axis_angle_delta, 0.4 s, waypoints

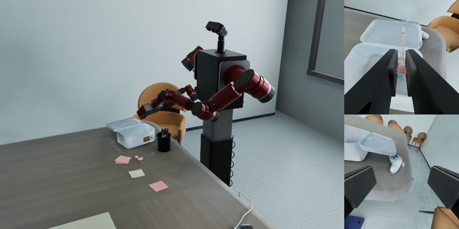R 284 -429 139, 92 0 -38, 11 -96 27, 78. L 452 -164 162, 31 -67 -67, -91 -42 1, 9. Camera 939 1740 890, -32 -88 -34, -94 34 0

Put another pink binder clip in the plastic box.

left position: 0.1 0.1 -4.3; rotation: 0.42 -0.88 -0.22 0.5; gripper: 0.0
